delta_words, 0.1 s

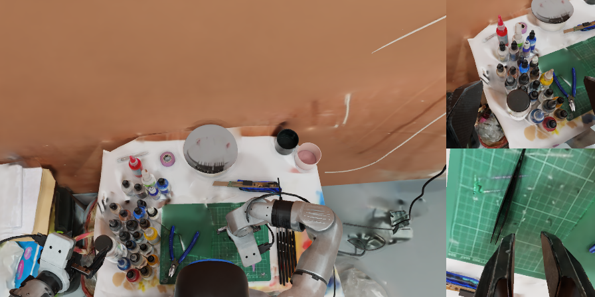R 42 1058 195, 0 100 -2, -93 -1 -36, 19. L -284 843 141, 33 59 74, 92 -3 -38, 82. Camera 1121, 0 92 39, 100 0 0

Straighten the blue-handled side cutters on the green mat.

R left 11 up 1 near 1 tipaway 1 ccw 11 open 5
